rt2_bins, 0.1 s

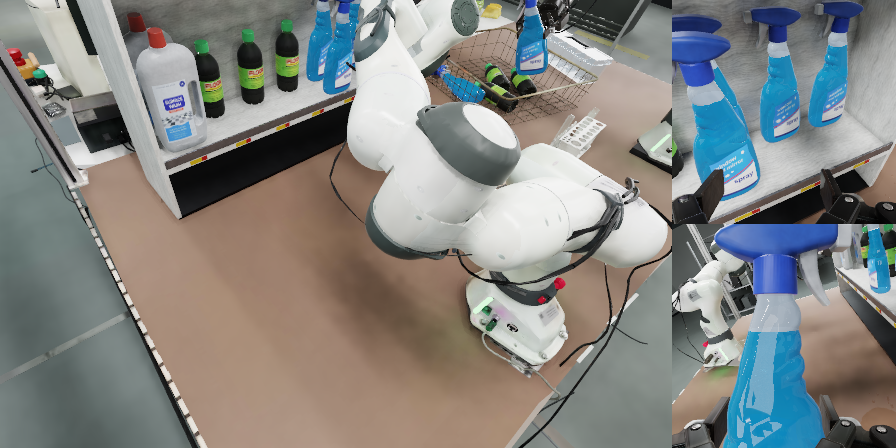R 473 -153 319, -21 92 -33, 94 10 -32, 77. L 611 382 357, 80 -33 -50, -38 -92 0, 80. Camera -58 1145 768, 47 -47 -75, -63 -77 9

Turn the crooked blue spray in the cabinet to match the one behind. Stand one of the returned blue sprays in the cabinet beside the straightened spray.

0 128 134 130 134 124 134 148 125 122 130 128 128 126 23
